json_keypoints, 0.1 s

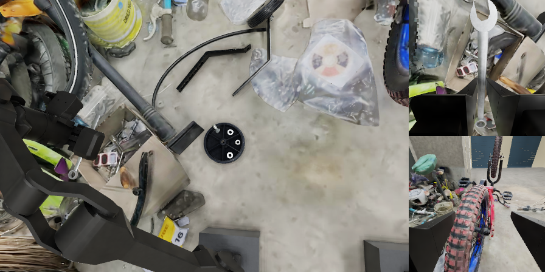R 360 -187 548, 98 2 -21, 1 -100 -2, 86. L 275 528 196, 0 0 -100, -31 -95 0, 9. Camera 179 96 743, 18 24 -95, 4 -97 -23
{"right": {"points": [242.2, -189.2, 572.7, 358.9, -134.4, 548.8, 360.3, -240.0, 547.1]}, "left": {"points": [275.8, 528.0, 315.9, 270.9, 514.5, 195.8, 279.9, 542.3, 195.9]}}

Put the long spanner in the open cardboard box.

{"right": {"points": [242.1, -189.2, 572.8, 358.8, -134.3, 549.0, 360.3, -239.9, 547.2]}, "left": {"points": [278.2, 532.4, 290.1, 275.1, 523.4, 170.0, 281.3, 542.4, 170.1]}}
